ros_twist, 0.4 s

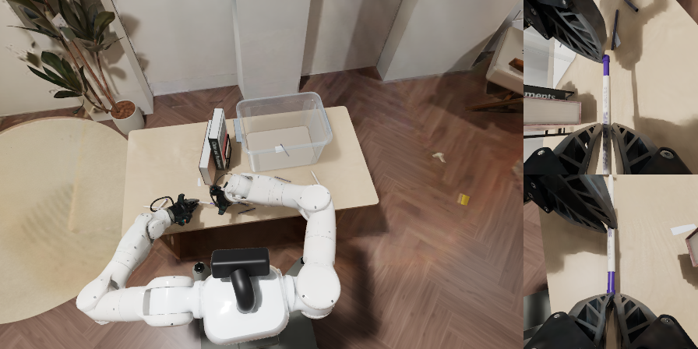R 446 134 66, 12 51 -85, 98 -22 1, 6. L 456 224 65, 57 -58 -58, -62 15 -77, 8. Camera -114 -45 1360, 47 -2 -88, -6 -100 0

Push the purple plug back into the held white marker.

right_twist: {linear: {x: 0.010, y: 0.040, z: 0.001}, angular: {x: 0.00, y: 0.00, z: 0.00}}
right_gripper: {position: 0.000}
left_twist: {linear: {x: 0.000, y: 0.001, z: -0.001}, angular: {x: 0.00, y: 0.00, z: 0.00}}
left_gripper: {position: 0.000}
